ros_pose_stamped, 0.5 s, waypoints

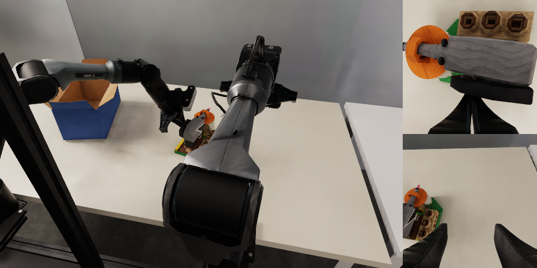R 266 -319 269, 70 -7 -71, -10 -100 1, 54. L 364 -98 85, 24 -35 -90, -96 5 -28, 0. Camera -316 -294 630, 75 15 -64, 20 -98 1
right_pose: {position: {x: 0.2664, y: -0.3194, z: 0.2688}, orientation: {x: 0.924, y: -0.042, z: 0.379, w: 0.022}}
right_gripper: {position: 0.0543}
left_pose: {position: {x: 0.3640, y: -0.0981, z: 0.0854}, orientation: {x: 0.654, y: -0.724, z: 0.216, w: 0.027}}
left_gripper: {position: 0.0000}

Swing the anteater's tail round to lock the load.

right_pose: {position: {x: 0.2664, y: -0.3192, z: 0.2687}, orientation: {x: 0.924, y: -0.042, z: 0.379, w: 0.022}}
right_gripper: {position: 0.0540}
left_pose: {position: {x: 0.3620, y: -0.0859, z: 0.1391}, orientation: {x: 0.680, y: -0.700, z: 0.216, w: 0.029}}
left_gripper: {position: 0.0401}
